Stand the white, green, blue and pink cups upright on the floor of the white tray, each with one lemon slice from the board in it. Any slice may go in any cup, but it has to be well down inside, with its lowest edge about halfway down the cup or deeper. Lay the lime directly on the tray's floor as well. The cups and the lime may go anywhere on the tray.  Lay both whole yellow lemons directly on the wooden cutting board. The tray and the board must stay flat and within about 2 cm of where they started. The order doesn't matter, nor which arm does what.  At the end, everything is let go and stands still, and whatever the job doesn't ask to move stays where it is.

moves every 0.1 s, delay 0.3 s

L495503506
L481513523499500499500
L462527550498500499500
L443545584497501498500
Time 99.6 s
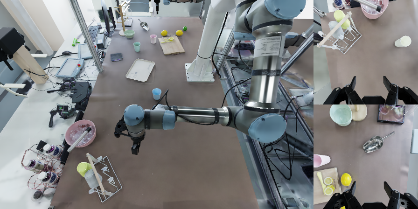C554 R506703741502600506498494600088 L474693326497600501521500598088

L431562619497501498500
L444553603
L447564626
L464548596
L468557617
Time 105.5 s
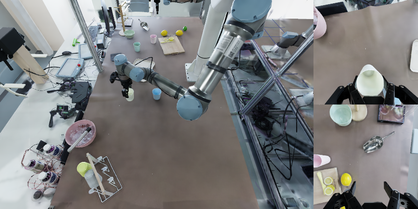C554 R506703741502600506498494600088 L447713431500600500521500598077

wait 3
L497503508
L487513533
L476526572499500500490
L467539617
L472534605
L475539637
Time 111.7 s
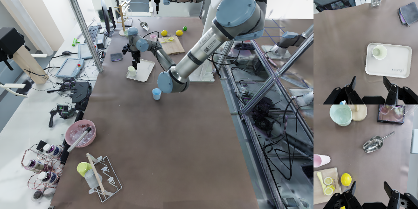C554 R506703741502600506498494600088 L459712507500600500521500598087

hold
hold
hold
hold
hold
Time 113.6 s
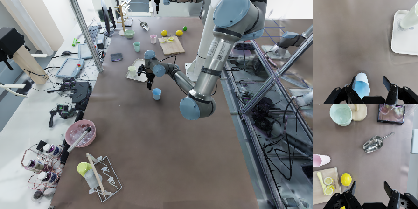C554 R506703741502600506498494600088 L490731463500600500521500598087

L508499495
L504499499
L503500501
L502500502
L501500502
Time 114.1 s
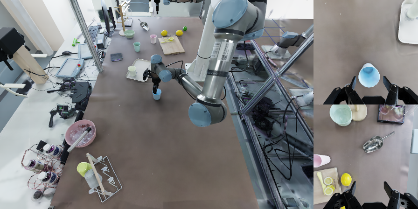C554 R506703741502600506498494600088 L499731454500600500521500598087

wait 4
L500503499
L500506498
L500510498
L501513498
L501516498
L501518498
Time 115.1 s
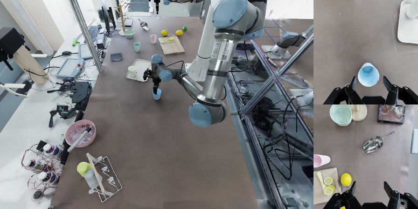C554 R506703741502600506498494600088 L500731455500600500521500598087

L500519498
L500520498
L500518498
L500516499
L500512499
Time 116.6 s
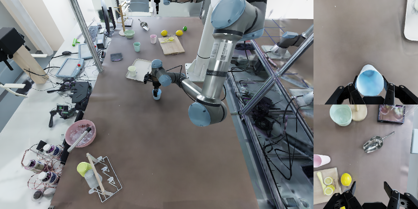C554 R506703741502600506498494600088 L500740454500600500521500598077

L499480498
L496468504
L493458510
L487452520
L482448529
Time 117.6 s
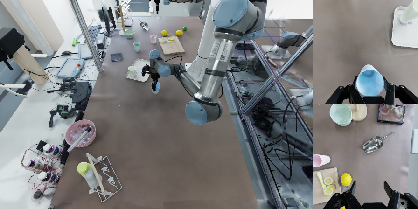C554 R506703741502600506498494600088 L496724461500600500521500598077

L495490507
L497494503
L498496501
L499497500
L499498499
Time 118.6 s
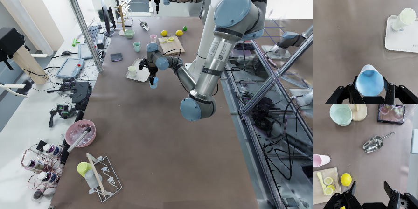C554 R506703741502600506498494600088 L493717467500600500521500598077

hold
L496504505
L485512520
L470523542
L454533568
L442539591
L436540609
L450530590
L452525594
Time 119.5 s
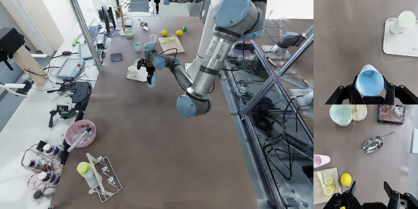C554 R506703741502600506498494600088 L486721474500600500521500598077

L457518593
L462514589
L470509575
L481505553
L490503533
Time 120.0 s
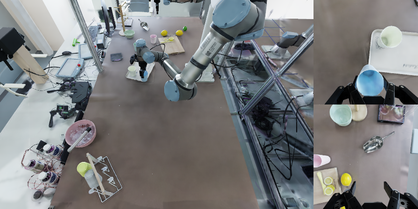C554 R506703741502600506498494600088 L470731502500600500521500598077

L496501518
L499501510
L500501506
L501501504
L501500502
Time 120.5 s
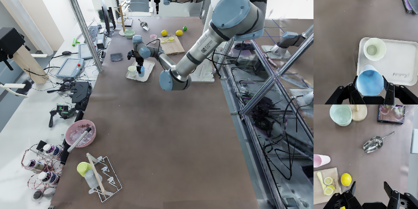C554 R506703741502600506498494600088 L464732517500600500521500598077

hold
hold
hold
hold
L501503499
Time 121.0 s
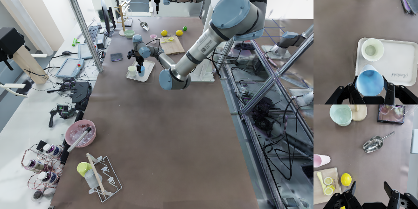C554 R506703741502600506498494600088 L464732519500600500521500598077

L502507499
L502511499
L502514499
L501516499
L500516498
L500514498
L500512498
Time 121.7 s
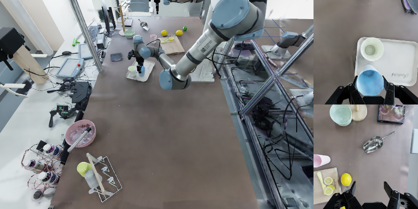C554 R506703741502600506498494600088 L464734519500600500521500598077

L500509499
L500507499
L500505499500500500514
L500504499500500500510
L500502499500500500510
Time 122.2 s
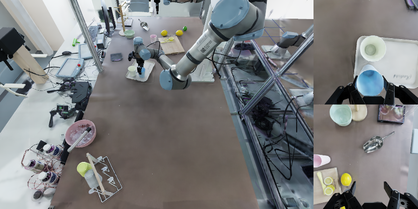C554 R506703741502600506498494600088 L464737519500600500521500598077

L500501499500500500510
L499493498499499500510
L499484498
L500468494
L500454489
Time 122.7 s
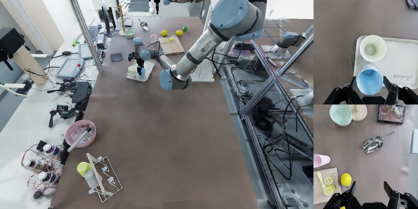C554 R506703741502600506498494600088 L464738519500600500522500598087

L499452480
L500456473
L500466473
L500475476
L500484482
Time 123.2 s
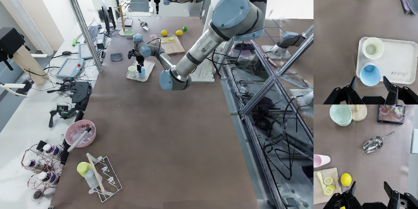C554 R506703741502600506498494600088 L465729517500600500521500598087

L499490488
L499494493
L499496496
L498497497
L498498498
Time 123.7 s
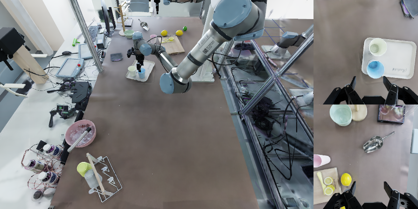C554 R506703741502600506498494600088 L465723511500600500521500598087

L498498498
hold
hold
hold
hold
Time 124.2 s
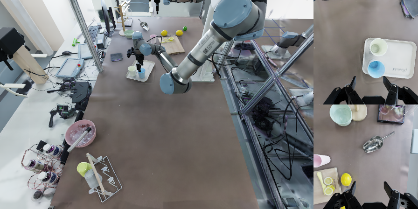C554 R506703741502600506498494600088 L465722510500600500521501598087

hold
L498502491
L490506464
L481510423499501500500
L473513375
L477511389
L478509354499501500500
L486505389
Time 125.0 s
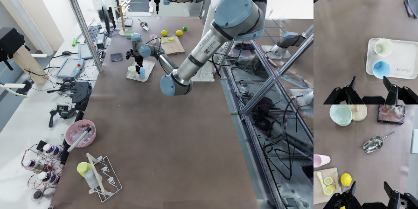C554 R506703741502600506498494600088 L463723502500600499521501598087

L491502354
L496500387
L504496352
L506495386
L517490356
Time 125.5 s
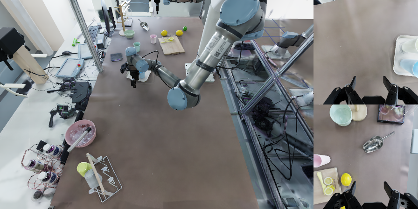C554 R506703741502600506498494600088 L457726463500600498522502598087

L516491391
L528486368
L524488401
L535484386501500500500
L544482384
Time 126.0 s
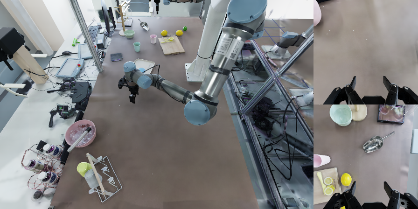C554 R506703741502600506498494600088 L459724424500600498522502598087

L548481389502500500500
L543483409
L531488439
L520492465
L510496483
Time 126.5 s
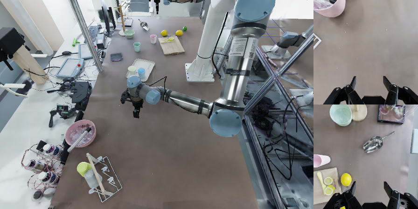C554 R506703741502600506498494600088 L470719389500600499521501598087

L505498492
L502499497
hold
hold
hold
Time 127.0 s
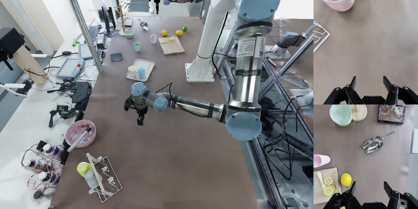C554 R506703741502600506498494600088 L476717377500600500521500598087

hold
R500504497
R502513490501497500500
R504527480501493500500
R510543468501489500500
R516556455501486500500
R524566444500483500500
R533570436498482501500
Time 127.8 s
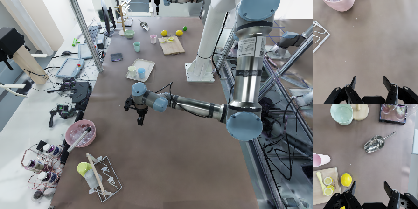C554 R506705739502600507495494600088 L476717377500600500522500598087

R541569432497481501500
R547563432495482501500
R550554437494483500500
R547543446494486500500
R538530460494490500500
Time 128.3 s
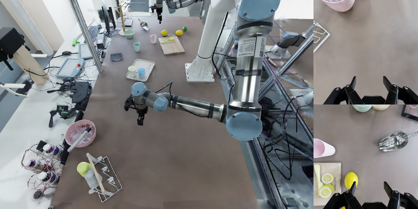C554 R513724723500600506478494597088 L476717377500600500522500598087

R526519474496493500500
R516510485497496500500
R509505493
R505503497
R502501499
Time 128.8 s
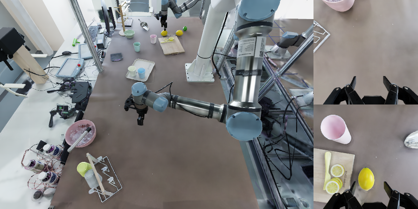C554 R525736708500600501465499594088 L476717377500600500522500598087

R502501500
hold
hold
hold
hold
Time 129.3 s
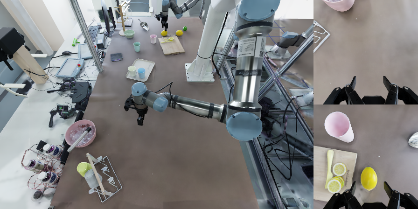C554 R527737706500600499464500593088 L476717377500600500521500598087

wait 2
R501503500501497500500
R502506500501495500500
R503509500500495500500
R502512500500496500500
R501514500
R500516500
R499517499
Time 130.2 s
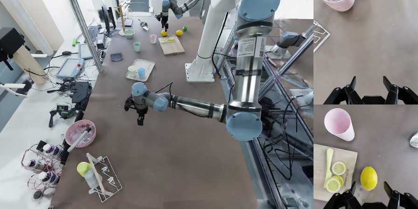C554 R528739706500600500462500592088 L476717377500600500521500598087

R499518498
R499519498
R499519498
R499517498
R499515498
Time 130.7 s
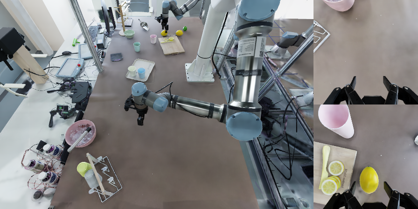C554 R528743707500600500460500592088 L476717377500600500521500598087

R498512498
R498509498
R498505498
R499502498
R499500498500499500460
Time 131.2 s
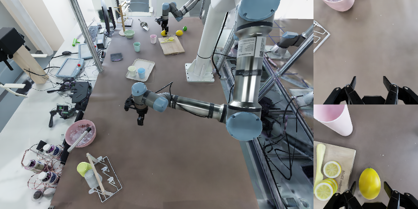C554 R528748707500600500460500592088 L476717377500600500521500598087

R499499498500499500460
R499499498500499500460
R499498498
R499497498500500500460
R499496499500500500460
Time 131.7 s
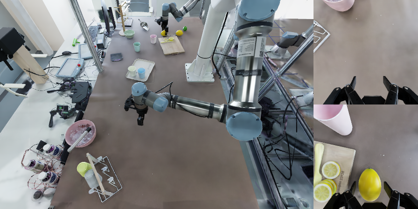C554 R528749707500600500460500592083 L476717377500600500521500598087

R499488499500500500460
R499480500500500500460
R505469491
R509460481
R518454464
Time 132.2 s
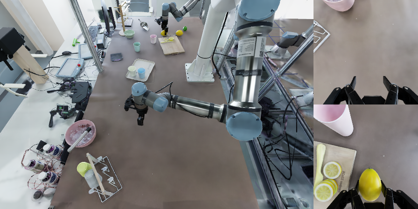C554 R528748706500600500460500591067 L476717377500600500521500598087

R524450449
R528451441
R530453438
R528460444
R524465451
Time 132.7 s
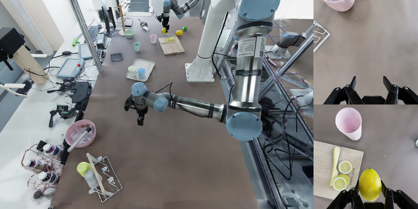C554 R531736699500600500459500591067 L476717377500600500521500598087

R519474463
R514480472
R509488483
R506493490
R503496495
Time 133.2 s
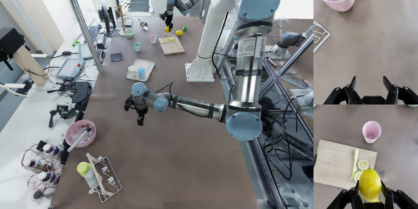C554 R539725683500600500459500591067 L476717377500600500522500598087

R502498498
hold
hold
hold
hold
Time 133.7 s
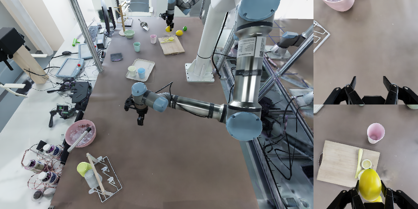C554 R540722679500600500459500591067 L476717377500600500522500598087

R501503495
R504510479
R509520457502500500490
R518529430
R530536407
R543539393
R553536389499500500490
R545527414
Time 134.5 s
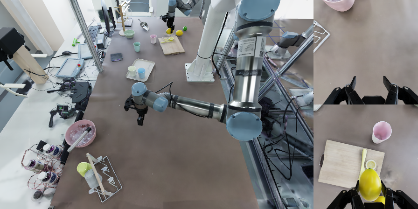C554 R543726671500600502460499592067 L476717377500600500522500598087

R545521424497500500490
R537514443
R526509460
R517505474
R509502485
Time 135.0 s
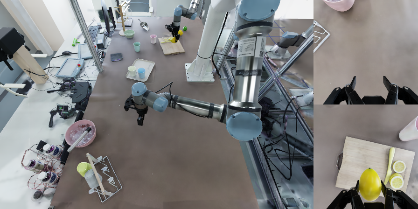C554 R556736643500600502460499592067 L476717377500600500522500598087

R504501492
R501500495
R500500497
R500500498
hold
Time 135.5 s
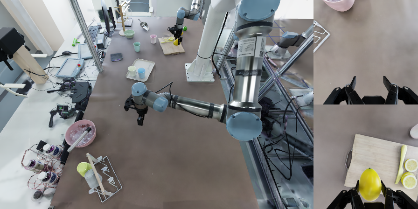C554 R561738636500600500460500592067 L476717377500600500522500598087

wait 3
R499503501
R499506501
R499510501
R500513501
R500514501
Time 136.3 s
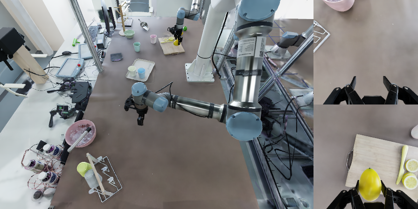C554 R561738635500600500460500591067 L476717377500600500522500598087

R500514501
R500513501
R500511501
R500508501
R500506501
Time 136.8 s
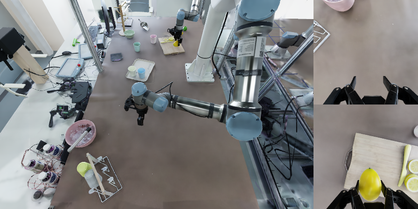C554 R561741635500600500460500591067 L476717377500600500522500598087

R500504501500500500522
R500503501500500500522
R500502501500500500522
R501501501500500500522
R501492501500500500521
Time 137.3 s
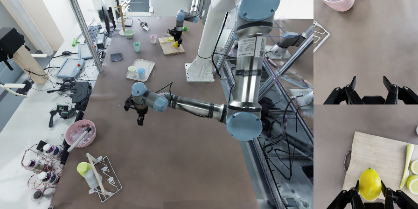C554 R561743635500600500460500591067 L476717377500600500522500598087

R500484501500500500505
R500468502500500500482
R500455503501500500482
R496448516501500500482
R492446527
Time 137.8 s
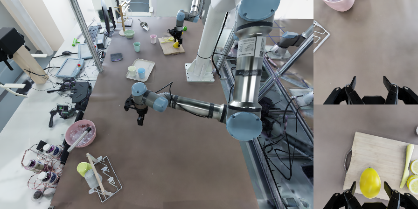C554 R561742635500600499460501591088 L476717377500600500522500598087

R490453535500500500492
R489461538
R491471532
R493479526
R496486517
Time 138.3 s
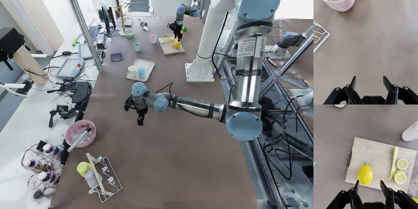C554 R559728640500600500460500591070 L476717377500600500522500598087

R498492511
R499495506
R499497503
R500498502
hold
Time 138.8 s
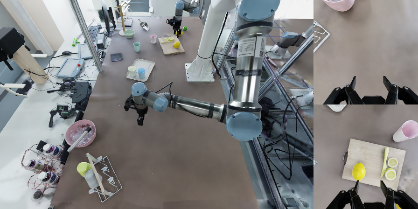C554 R557723647500600499460501591071 L476717377500600500522500598087

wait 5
R496507507
R489524527
R480544554
R473559580
R472563593
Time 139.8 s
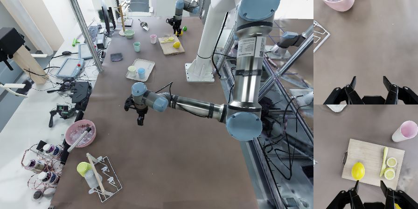C554 R557722648500600499460501591071 L476717377500600500522500598087

R477554585
R484538562
R491523539
R495512521
R497506509
